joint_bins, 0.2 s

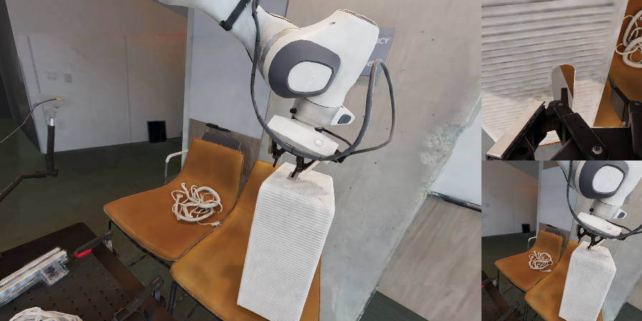R joints -40 20 10 -92 22 118 -47, 639 -284 363, 32 27 -91, -14 96 24, 53. Camera 157 -441 541, 80 51 -33, 57 -81 14

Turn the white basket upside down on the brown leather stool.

128 129 129 127 128 131 128 154
